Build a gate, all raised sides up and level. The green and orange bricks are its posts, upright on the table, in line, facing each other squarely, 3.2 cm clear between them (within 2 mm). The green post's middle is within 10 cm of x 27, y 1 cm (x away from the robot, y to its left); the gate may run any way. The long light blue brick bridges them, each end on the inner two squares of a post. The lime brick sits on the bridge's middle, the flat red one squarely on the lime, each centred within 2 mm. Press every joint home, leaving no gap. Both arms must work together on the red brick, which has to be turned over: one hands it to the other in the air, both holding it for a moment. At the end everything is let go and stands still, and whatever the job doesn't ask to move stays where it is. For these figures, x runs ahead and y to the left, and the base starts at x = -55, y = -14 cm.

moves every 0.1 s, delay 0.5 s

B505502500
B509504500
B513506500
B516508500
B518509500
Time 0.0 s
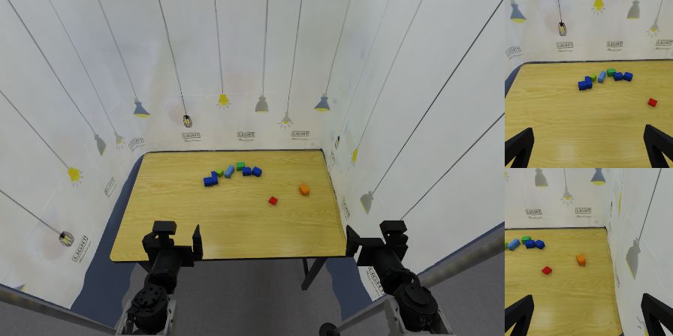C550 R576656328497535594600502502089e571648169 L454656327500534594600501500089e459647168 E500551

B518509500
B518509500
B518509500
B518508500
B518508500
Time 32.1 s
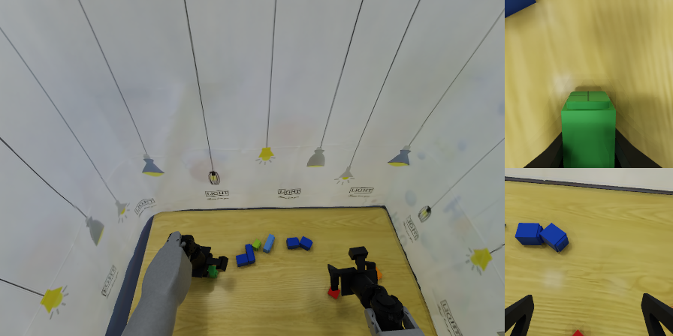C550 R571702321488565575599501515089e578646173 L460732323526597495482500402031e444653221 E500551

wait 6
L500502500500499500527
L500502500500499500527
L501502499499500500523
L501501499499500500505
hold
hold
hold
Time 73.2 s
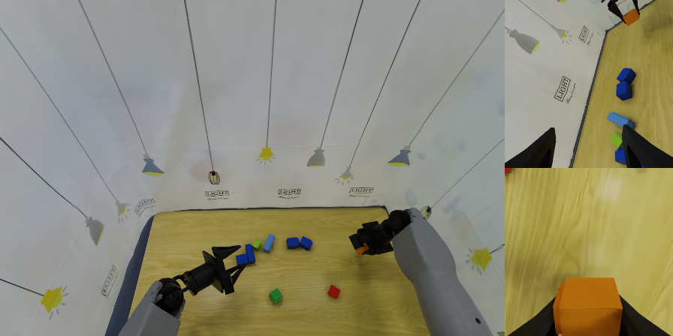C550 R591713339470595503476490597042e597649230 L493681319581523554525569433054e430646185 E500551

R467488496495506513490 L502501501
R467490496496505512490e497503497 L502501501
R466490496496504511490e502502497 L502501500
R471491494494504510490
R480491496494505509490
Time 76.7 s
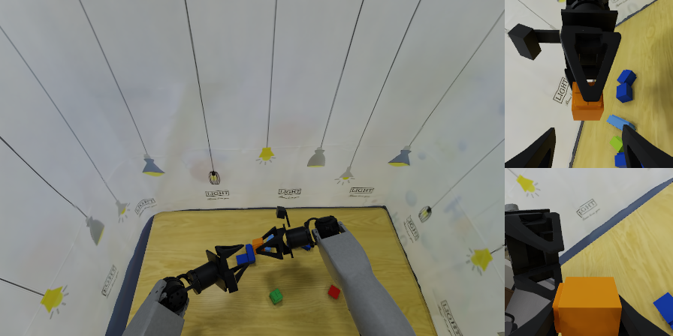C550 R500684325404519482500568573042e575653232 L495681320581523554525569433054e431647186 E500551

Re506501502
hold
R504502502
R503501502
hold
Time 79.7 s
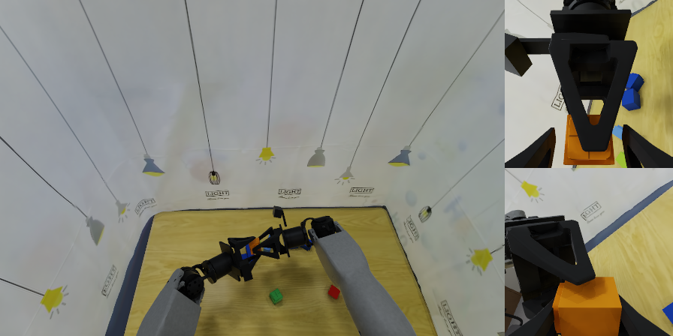C550 R499684326403518482500571571042e576652233 L503683328580524555525570433054e437650193 E500551

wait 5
L500502500499500500460
L500502500499500500460
L500502500500500501461
L500502500500500500469
L500501500500500500469
L500501500500500500469
hold
hold
hold
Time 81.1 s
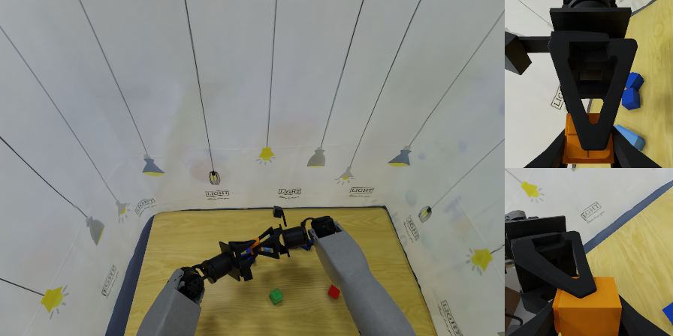C550 R499684326403518482500571571042e576652233 L503683328580524555525569433031e437650193 E500551

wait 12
R500502500500500500529
R500502500500500500529
R500502500500500500525
R500501500500500500506 L500502500
L500502500
L500502500
L500502500
L500502500
L500502500
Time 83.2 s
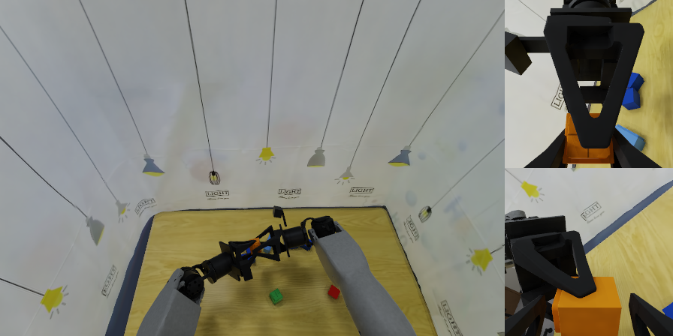C550 R499684326403518482500571571069e577652233 L503683328580524555525569433031e437650192 E500551

R508500501 L495504495496499500490
R516499503 L489506490493497499490
R526499504504502498500 L493515491488496498490
R534499506507503496500 L501528491484495498490
R534507499512504493500e529500483 L507534495483495498490
R531519491514505491500e527501474 L512533497483494497490
R528528481513505492500 L514532497484495497490
R525531479512504492500 L512529499485495497490
R515523483508503495500 L508519500490497498490
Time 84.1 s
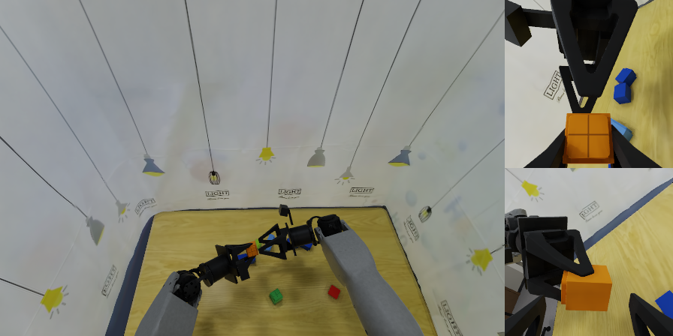C550 R508682329403520485502567574069e581652231 L500689325577532555530558424031e439650190 E500551

R515520485508503495500 L507519500490497498490
R520524486511504494500 L508524500487496498490
R516519487509503495500 L508521500489496499490
R520523485508503494500 L509520500490496498490
R521526484511504493500 L509524499487496497490
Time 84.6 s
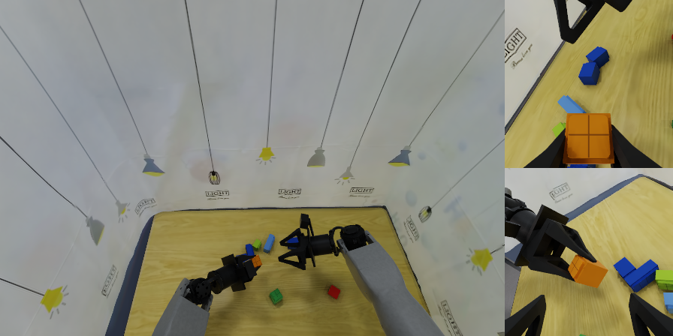C550 R521693323407536498517548586069e591651220 L504704323574544552539535415031e446651191 E500551

R516520486508503495500 L508521500489497498490
R518522484508503495500 L507523501491497498490
R519523485510503494500 L506528501490496498490
R517519487509503495500 L505527500490496499490
R515518487507502496500e499499480 L504515501495498499490
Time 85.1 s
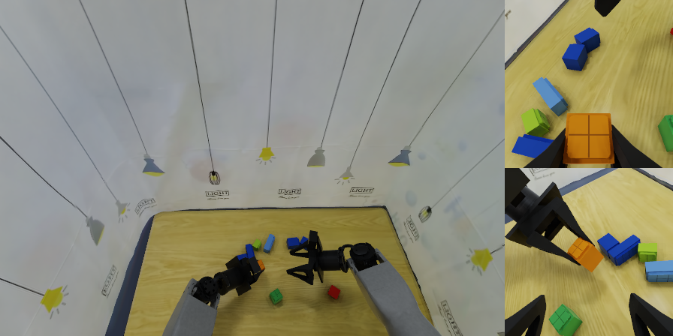C550 R530701320411544513527528592069e595651209 L507715322572552546546515412031e451653194 E500551

R511516489506502497500e497500483 L503505502
R509513492505503497500 L501503503
R505512491504502498500 L500503502
R505510492503501498500 L501503501
R505508494503501499500 L501503501
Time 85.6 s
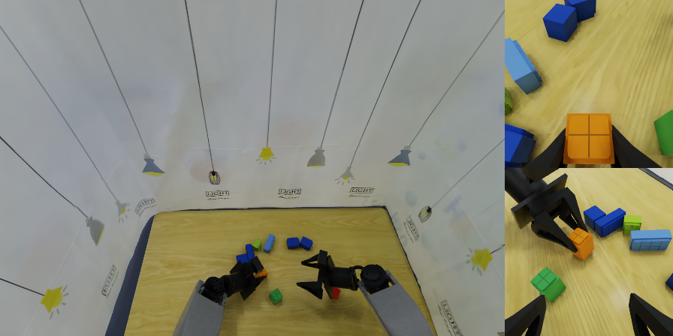C550 R539711314416549524533511594069e598649199 L509726321570558542551501414031e456654198 E500551

R505507496503501499500 L501502501
R503506497 L501504502
R501505497 L501506502
R500503498 L501507502
R500502498 L501506501
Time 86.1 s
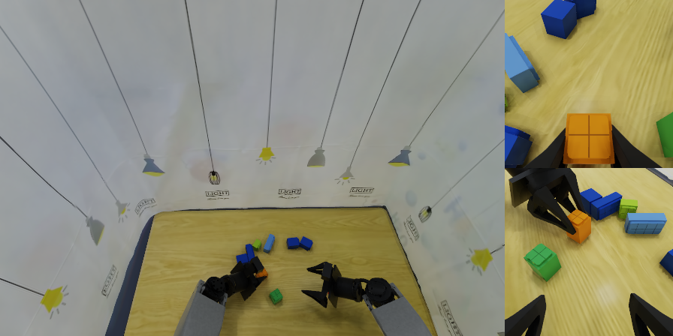C550 R542715312419550531537502593069e598648194 L509727321570558541550500414031e456654199 E500551

R500502499 L500505500
R500502499 L500505499
L500504499
L500504499
L500504500
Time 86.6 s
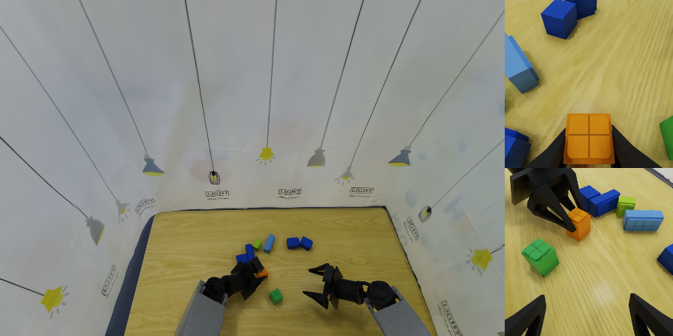C550 R543715311419550532537501593069e598648193 L510728322571556542550501414031e457654200 E500551

L500504500
L499503499
L499503499
L499503500
L499503499
L499502499
L499503499
L499503500
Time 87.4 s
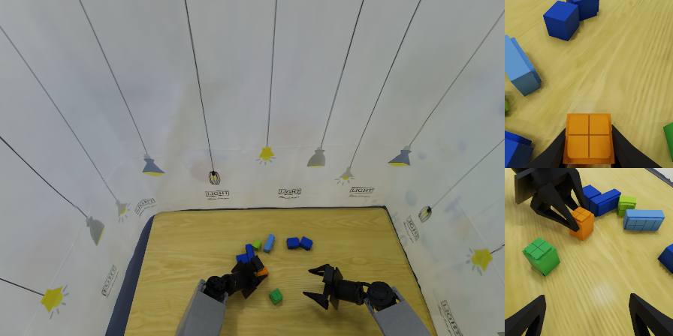C550 R543716311419550532537501593069e598648193 L510728323571556542551501414031e457654201 E500551

L500502500
L500502500
L500502499
L500502499
L500502500
L500502500500500500524
L500502500500500500524
L500502500500501500521
L502496502
L502496503
L502497502
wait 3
L496493498
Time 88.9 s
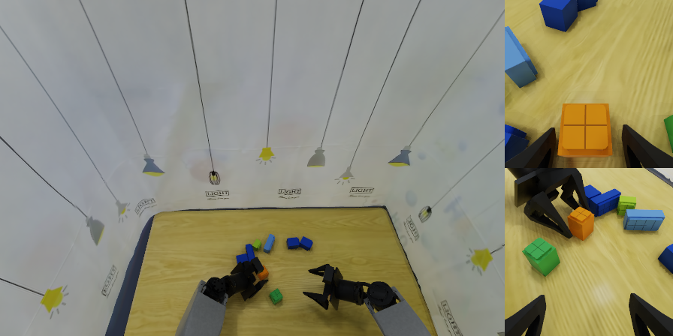C550 R543716311419550532537501593069e598648193 L509730322570558542551501414054e457654201 E500551

L492485496
L490477496500503506500
L486478493499506512500
L492480501500509516500
L499484509500510517500
L504486516500510517500
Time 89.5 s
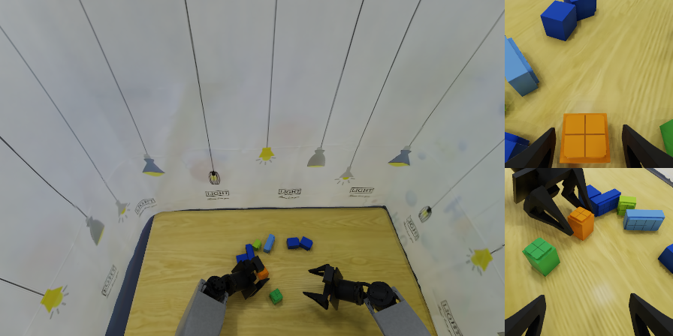C550 R543716311419550532537501593069e598648193 L510725322572556542550501413054e455654200 E500551

L504485521501510517500
L504488521501510518500
L502490520501510518500
L503491520500510517500
L503492521500509517500
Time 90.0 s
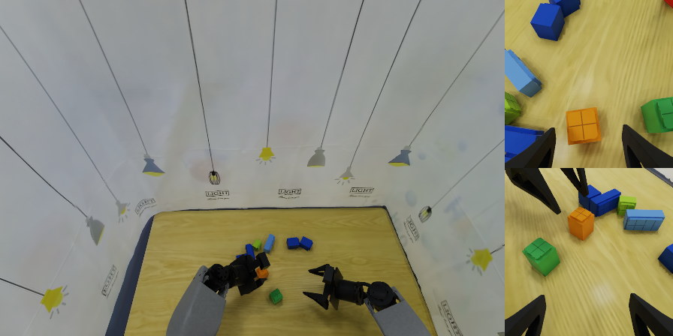C550 R543716311419550532537501593069e598648193 L509716322558576528533509406054e447653205 E500551

L502494522501509518500
L503494521501510517500
L503496521500510517500
L503496522501509517500
L503497523501509517500
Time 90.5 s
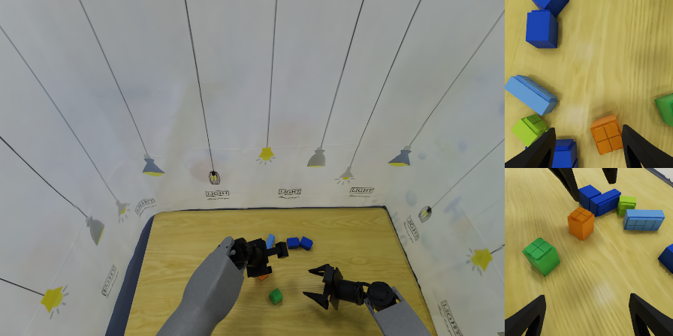C550 R543716311419550532537501593069e598648193 L513712328539590518512514402054e444653221 E500551

L505498521501509517500
L505499521501509517500
L510499520500510517500
L511500520500510517500
L510501522501510516500
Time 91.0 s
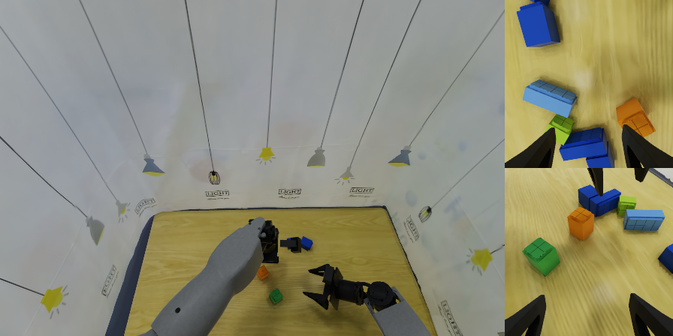C550 R543716311419550532537501593069e598648193 L515711335512599512489513402054e445649242 E500551

L509503520500509514500
L507505515500507513500
L507506512500506511500
L505503508500504505500
L503504504
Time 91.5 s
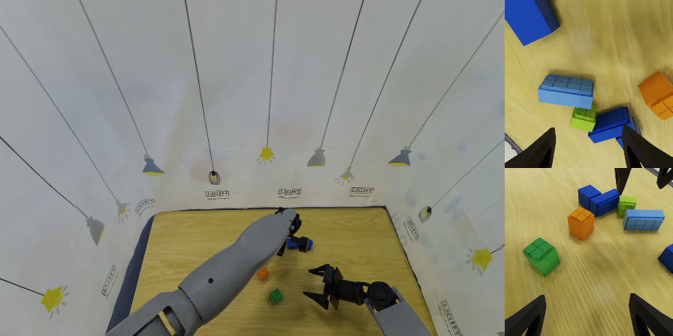C550 R543716311419550532537501593069e598648193 L517713343483598511468505405054e452643258 E500551

L500506502
L498508501e499499504
L498508501e498499505
L497508502
L496507505
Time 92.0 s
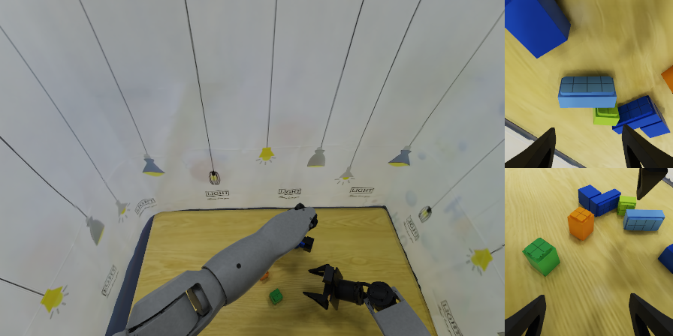C550 R543716311419550532537501593069e598648193 L520714347471595513459500409054e460640266 E500551

L498504503
L499502502
L499501502
L499501502
L500501501
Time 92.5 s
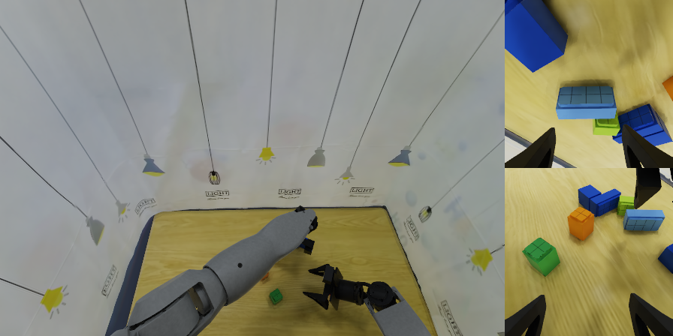C550 R543716311419550532537501593069e598648193 L520718347470595513459499409054e461639267 E500551

L500501502
L499501501
L500501501
R500502500
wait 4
L498512502501500501534
L497521503501499501534
L496520501499499501519
L500515499
L503513499
L502513498
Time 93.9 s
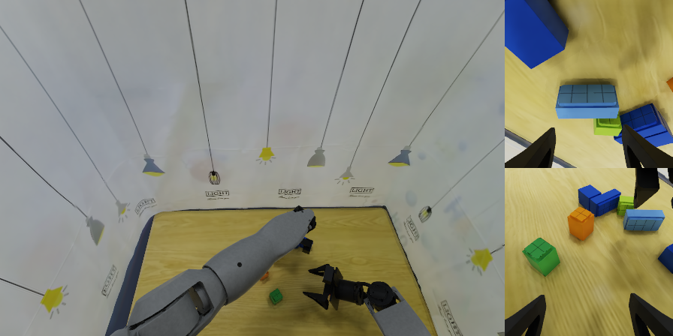C550 R543716311419550532537501593069e598648193 L519719348470594514459500409068e461639267 E500551

L501512498
L501511498
L501510498
L502510498
L501510498
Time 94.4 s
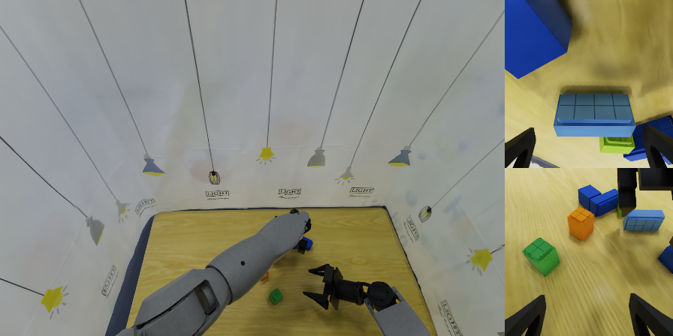C550 R543716311419550532537501593069e598648193 L516726350469594514460500408086e464639267 E500551

L502508497
L502505497
L503503497
L503502497
L502502497
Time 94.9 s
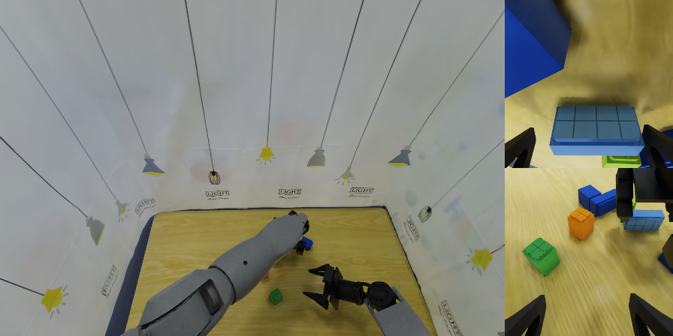C550 R543716311419550532537501593069e598648193 L515730351469594514460500408086e466639267 E500551

L501503498
L501502499
hold
hold
L499502500
L500502500
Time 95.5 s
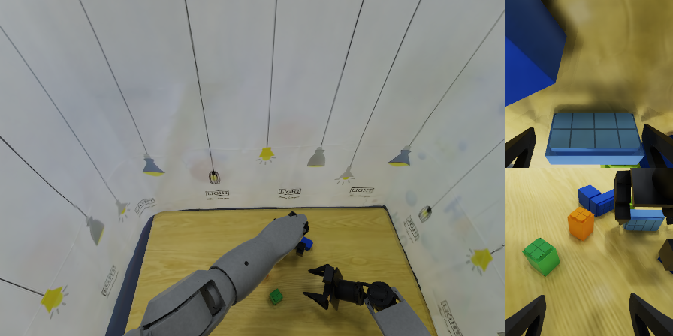C550 R543716311419550532537501593069e598648193 L516731350469594513460500408086e467639267 E500551

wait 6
L502502498
L504503496
L505504494
L503503496
L501502498
hold
hold
hold
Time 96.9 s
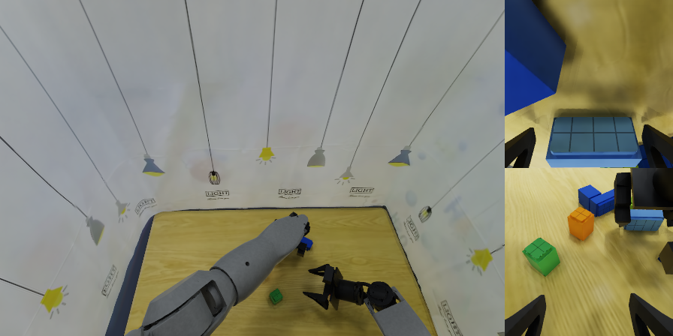C550 R543716311419550532537501593069e598648193 L517731349469594513460500408086e467639267 E500551

hold
L499502500
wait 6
L500502500500500500460
L500502500500500500460
L500501499500500500460
L500501500500500500460
L500502500500500500460
L500502500500500500460
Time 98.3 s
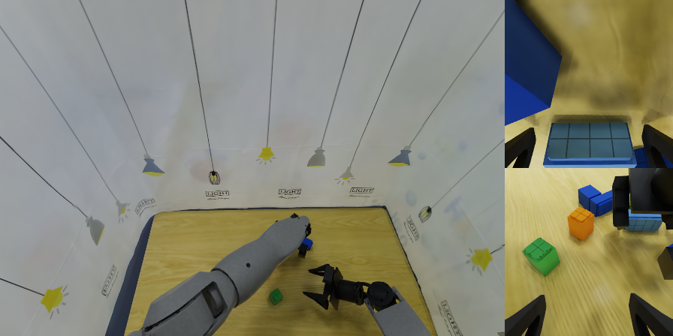C550 R543716311419550532537501593069e598648193 L517732349469594513460500408072e468639266 E500551

hold
hold
hold
hold
L500492500
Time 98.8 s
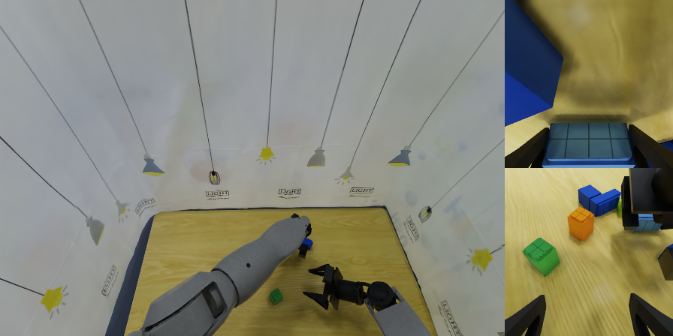C550 R543716311419550532537501593069e598648193 L518731349469594513460500408063e466640266 E500551

L500483499
L502475500501498494490
L497474500502495489490
L491484495501492485490
L489495488500492484490
L492503482500492484490
L494504479500492484490
R497496499500493501500 L497503480500493483490
R494490499501485502500 L497501482500493483490
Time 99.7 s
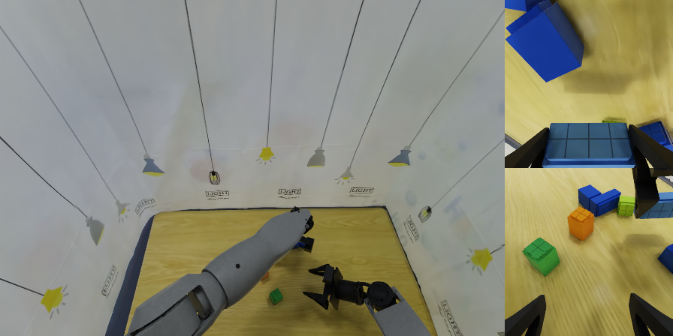C550 R543716311419550532537501593069e598648193 L521718348483598514465507407063e459642262 E500551

R495489502501482502500 L495502482501492484490
R499489509502483502500 L495502482501492483490
R498493508502483501500 L497503479500493483490
R496498504501483500500 L497503479499493483490
R495502503501483500500 L497502481500493483490
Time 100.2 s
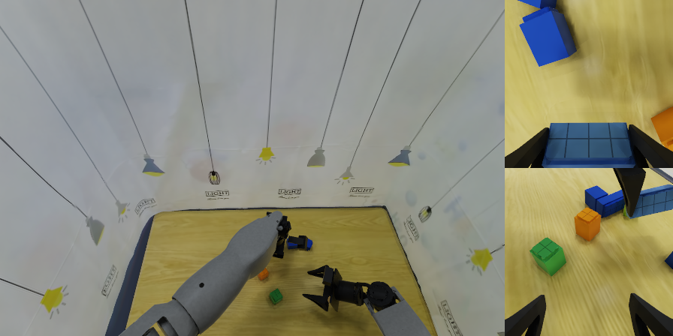C550 R541715307416549522527503596069e599648196 L519717341512598515483517403063e448648248 E500551

R495504505501483500500 L497500482500492483490
R495508505501483499500 L497501481500492483490
R495510506501483498500 L498501481500493483490
R494517505501483497500 L499501481500493483490
R491522504501483497500 L500500482500493483490
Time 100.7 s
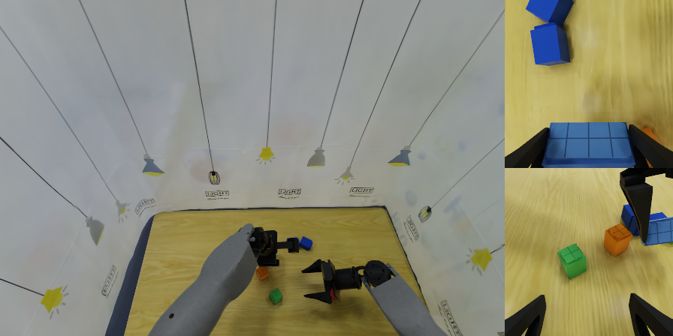C550 R539712308412547496496501600069e604648210 L518716335540589521503521402063e444652230 E500551

R490517504500490499500 L500500482501492483490
R491510504 L502499482501492482490
R496503503e505499506 L503499481500493482490
R500504499e510498504 L501500482500492483490
R505503499 L500499484500492483490
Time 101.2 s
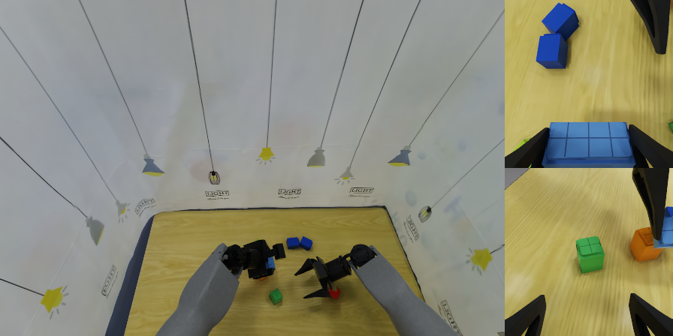C550 R537720307419550469465501594069e602648225 L515714327561574529523518404063e443653212 E500551

R505501503 L500499483500492482490
R502500503 L501502484500492482490
R500500502 L500504486500493484490
Re507498503 L501505490500496490490
Re508498504 L501506496500498496490
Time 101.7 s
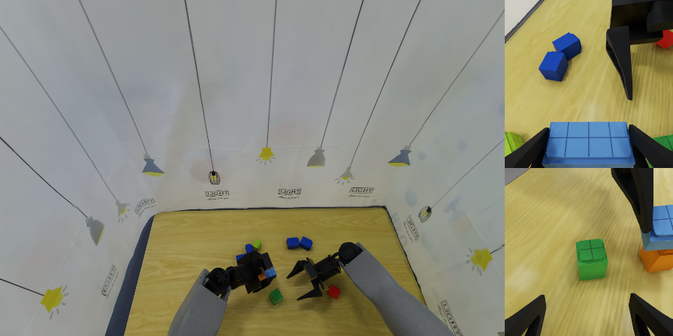C550 R533723307420549466461502592069e600648231 L515712320576550540541510409063e447653198 E500551

R503502501 L501507500
R503501502 L500505503
L500505503
R498502498 L500507503
R499503498 L501507503
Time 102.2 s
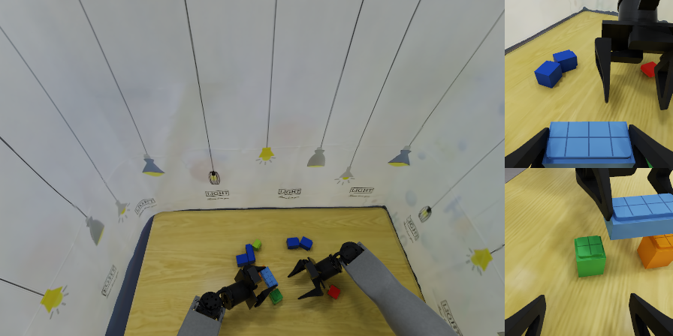C550 R533723307420549466462501592069e601647232 L515714313582534547550500413063e452652190 E500551

R500502499 L501503503
Re505499502 L501500503
Re505499502 L501500502
R501502501 L501499502
R500501501 L501499503
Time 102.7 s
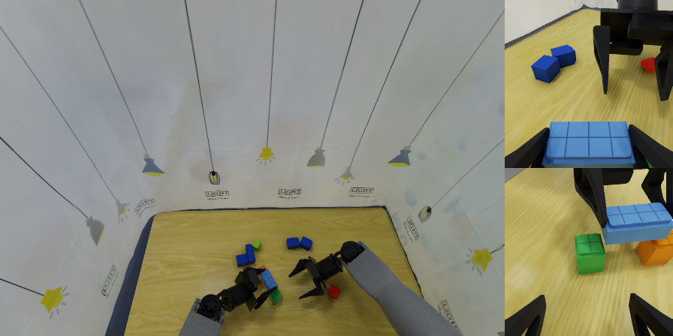C550 R534722308420550466462501592069e603647232 L514717313582533547550500414063e452652191 E500551

L501500503
L501500502
hold
hold
L500502500
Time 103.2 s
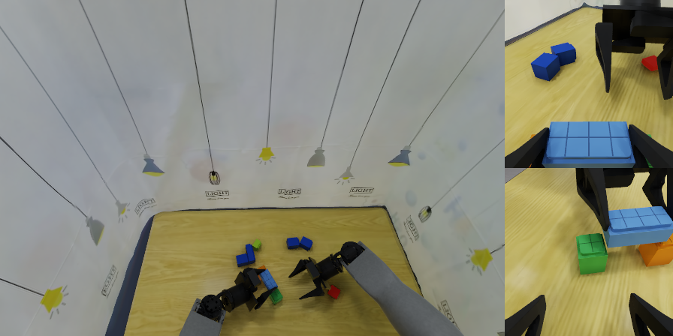C550 R534722308420550466462501592069e604646233 L515717314582533547550500414063e453652191 E500551

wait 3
L498504503
L496506507500501501490
L496506506
L497505504
L498508498499500501490
L498511495
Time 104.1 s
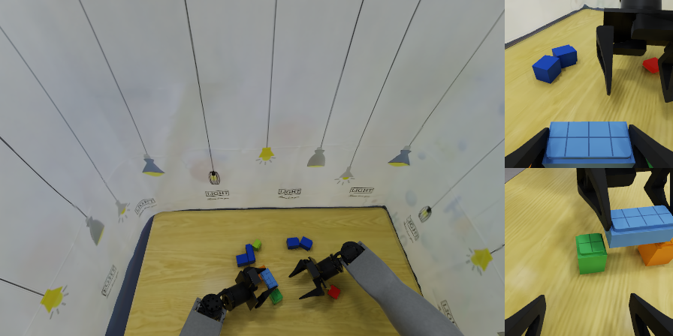C550 R534722308420550466462501592069e604646233 L515717314582533548550501414063e453652192 E500551

L497511494498500501490
L497511495
L497512494497500502490
L497512495497500502490
L497512495497500502490
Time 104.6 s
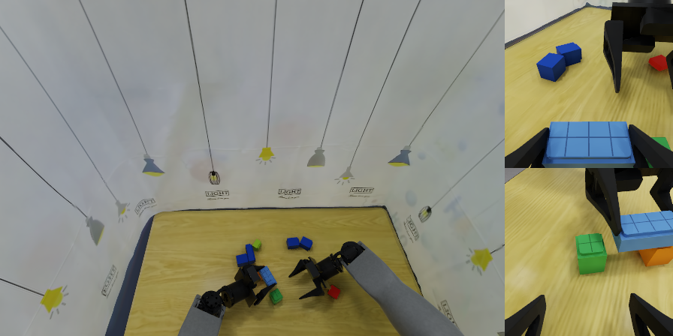C550 R534722308420550466462501592069e604646233 L514718316581533548550501414063e453653194 E500551

L498508497
L499504499499500501490
L498504498
L498505497
L498505498
L498505498
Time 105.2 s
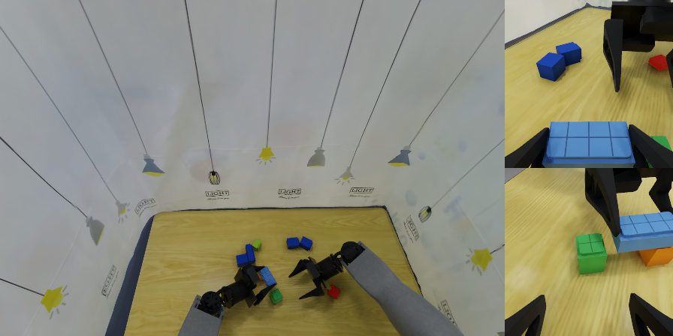C550 R534722308420550466462501592069e604646233 L514718316581533548550501414063e453653194 E500551

L498505498
L499505498
L499505498
L499504498
L499504498
L499504498
L500504499
L500504499
L500503499
L500503499
L500503499
L500503499
L500503499
L500503499
L499503499
L500503499
L501503498
L502503497
L502503496
L502503495
L502506494499501501490
L501508493
L500509494498501501490
L501505496
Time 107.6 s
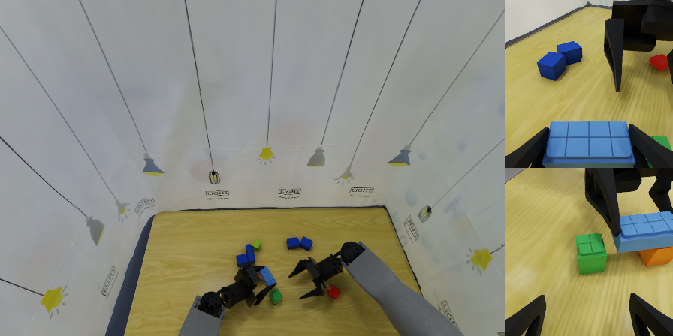C550 R534722308420550466462501592069e604646233 L514718316581533549551501414063e453653193 E500551

L502505496
L503501498
L503497500500501499490
L503498500
L503498499
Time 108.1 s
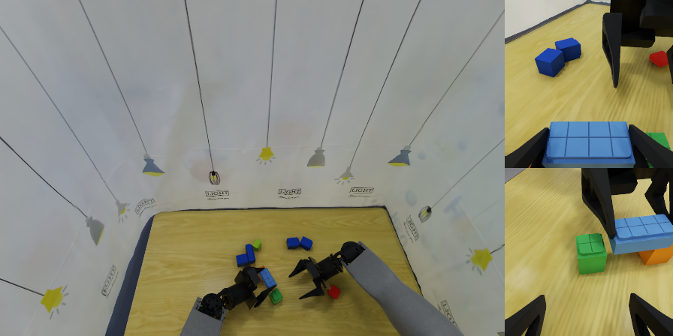C550 R534722308420550466462501592069e604646233 L514719315580534549551501414063e454653193 E500551

L503498499
L502498499
L502498499
L503498499
L502499500
L502499501
L502499501
hold
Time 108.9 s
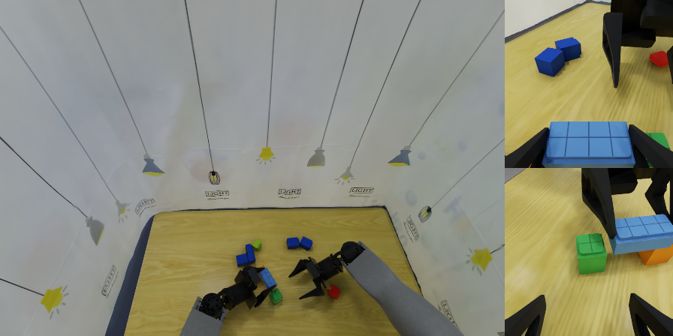C550 R534722308420550466462501592069e604646233 L514719315580535548551501414063e454653193 E500551

hold
hold
hold
hold
hold
L500494501
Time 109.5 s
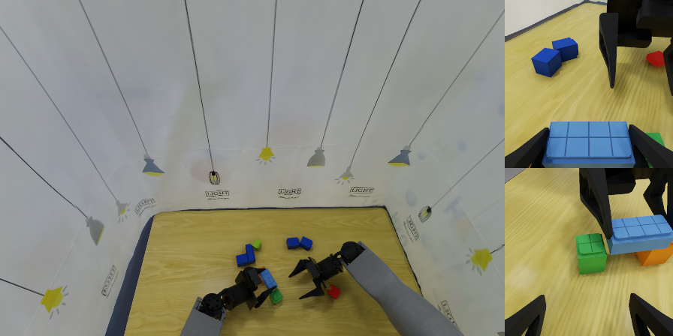C550 R534722308420550466462501592069e604646233 L515719315581534547550500414063e454652192 E500551

L499487501
L500485500
L500487501
L502494497
L505499493
L504506493
L505510495
L501510500
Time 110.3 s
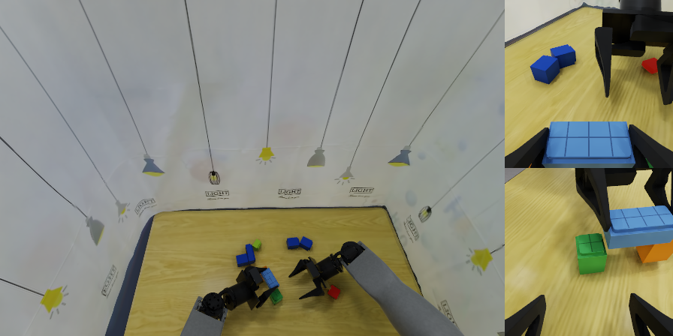C550 R534722308420550466462501592069e604646233 L516715314581534547550500414063e454652191 E500551

L500508502
L499505502
L499507500
L498510498
L497511498498499501490
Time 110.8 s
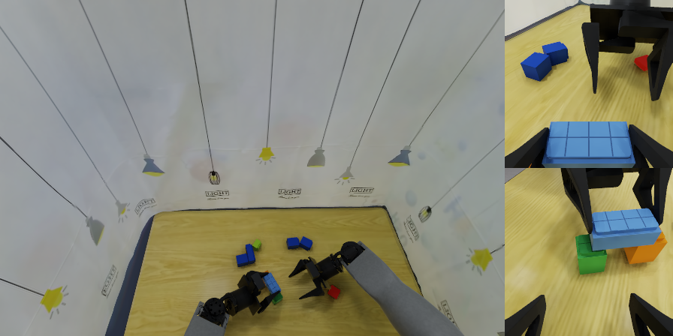C550 R534722308420550466462501592069e604646233 L517718310581535546550499413063e454652189 E500551

L497511497
L498508499
L498508499
L499504500
L499500502500499501490
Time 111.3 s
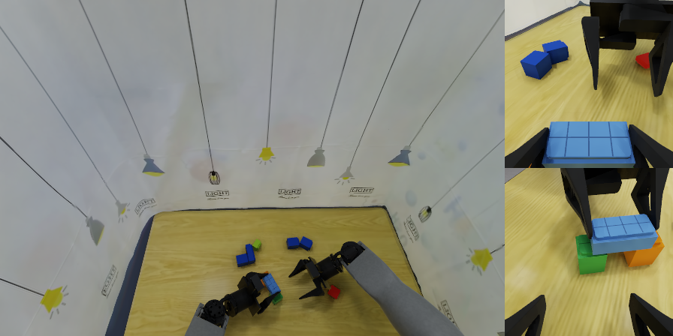C550 R534722308420550466462501592069e604646233 L517719310582533547550500413063e454652189 E500551

L499501502
hold
hold
hold
hold
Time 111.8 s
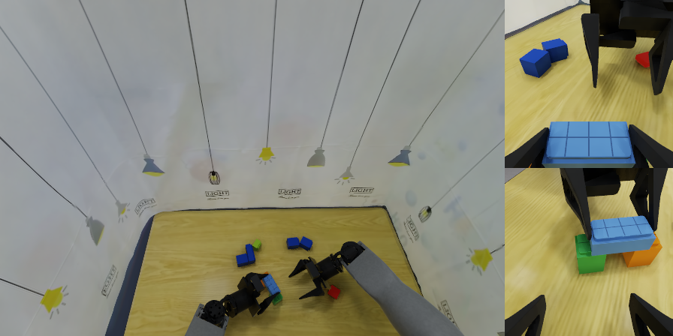C550 R534722308420550466462501592069e604646233 L517719310581534547550500413063e454652189 E500551

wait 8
L499501501500500500524
L500501501500500500524
L500501501500500500521
hold
hold
hold
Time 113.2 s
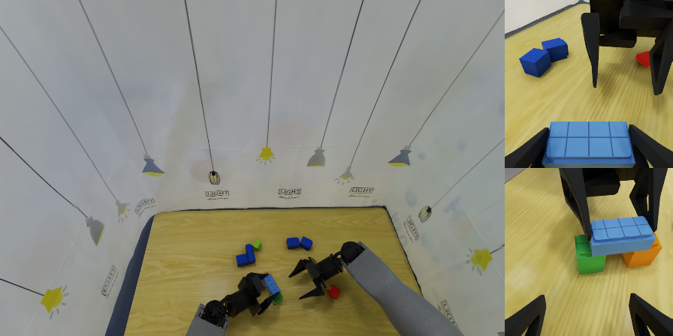C550 R534722308420550466462501592069e604646233 L517719310581534547550500414065e454652189 E500551

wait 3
R494500498500507501500 L496494497
R489498496500515503500 L491486494
R489498490499517504500 L486480493500503506500
R492505480497516503500 L485480492500506511500
R494503483498516503500 L486484500501508516500
R496498489499517503500 L491490506501508518500
